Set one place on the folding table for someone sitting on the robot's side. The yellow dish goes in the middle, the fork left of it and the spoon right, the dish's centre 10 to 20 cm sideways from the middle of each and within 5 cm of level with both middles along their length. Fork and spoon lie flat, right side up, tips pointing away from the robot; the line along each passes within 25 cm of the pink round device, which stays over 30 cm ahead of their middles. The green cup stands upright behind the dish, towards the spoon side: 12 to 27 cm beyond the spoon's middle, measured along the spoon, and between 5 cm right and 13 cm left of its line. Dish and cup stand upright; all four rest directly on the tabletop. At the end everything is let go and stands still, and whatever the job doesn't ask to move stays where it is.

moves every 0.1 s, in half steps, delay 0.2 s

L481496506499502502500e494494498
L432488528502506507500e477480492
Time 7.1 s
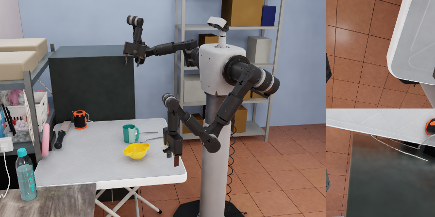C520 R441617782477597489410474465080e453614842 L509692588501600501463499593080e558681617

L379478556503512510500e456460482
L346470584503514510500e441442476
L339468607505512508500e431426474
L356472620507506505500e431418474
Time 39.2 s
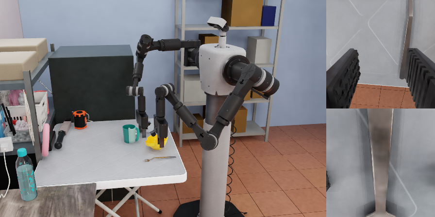C520 R463716716500600500533500406064e460592785 L494690626500600499476501597035e554674605

R500498500500500500460
R498500499500500500466
R498500499500500500486
R500500500500500500492
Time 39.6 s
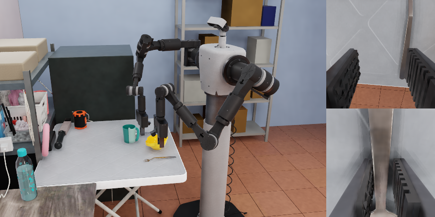C520 R463716716500600500533500406009e460592785 L494690626500600499476501597035e554674605

R500500500500500500492
R500500500500500500492
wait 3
R526482510
R552464521
R558448504500506500492
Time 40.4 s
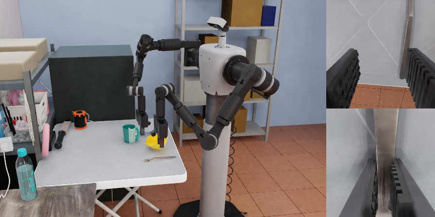C520 R465715717500600500532500405009e461590785 L494690626500600499476501597035e554674605

R557442483500514500492
R532464482499508502492
R509488493e500500500
Re496510505
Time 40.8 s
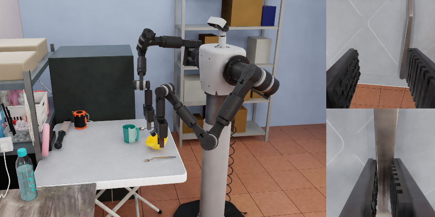C520 R475705715500600499526499403009e462582785 L494690626500600499476501597035e554674605

hold
hold
hold
R505524487e500526487
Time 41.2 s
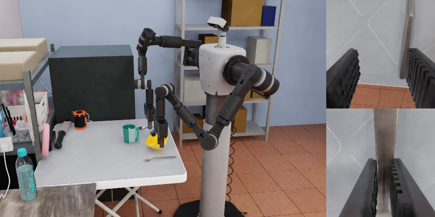C520 R475705715499600500526500404009e463585783 L494690626500600499476501597035e554674605

R516566461e505570463
R527576457501502498492e507580458
R524542477e506546477
R510512495
hold
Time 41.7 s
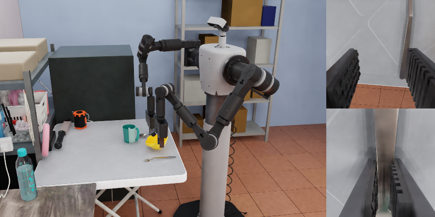C520 R478716710500600500525500403009e463593779 L494690626500600499476501597035e554674605

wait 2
R500500500500500500527
R500500500500500500527
R500500500500502500516
hold
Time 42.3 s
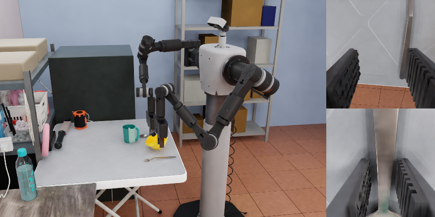C520 R478716710500600500525500403035e463594778 L494690626500600499476501597035e554674605

hold
hold
R500476500
R500452500
R488436521
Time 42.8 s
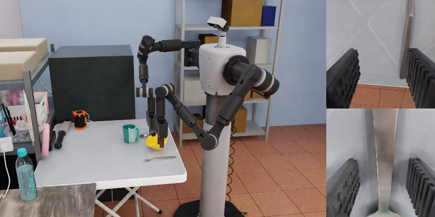C520 R479715710500600500525500403035e463592780 L494690626500600499476501597035e554674605

R479430546
R471432562e479448575
R469436567e480452582
R470440570
